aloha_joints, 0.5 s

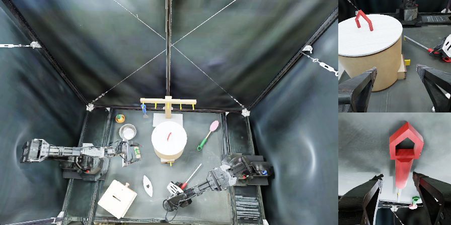R joints 25 35 -1 -12 86 -20, -116 -122 16, 40 -35 -84, 64 77 -1, 43. L joints 9 -36 67 5 -17 -3, 47 138 211, 11 -95 -28, -99 -11 -3, 61. Camera -204 -17 1252, 44 0 -90, 3 -100 1
[0.157, -0.620, 1.178, 0.087, -0.297, -0.044, 1.00, 0.443, 0.617, -0.025, -0.205, 1.494, -0.352, 0.71]

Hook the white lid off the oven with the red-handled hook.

[0.157, -0.620, 1.178, 0.087, -0.297, -0.044, 1.00, 0.441, 0.619, -0.044, -0.213, 1.495, -0.349, 0.69]
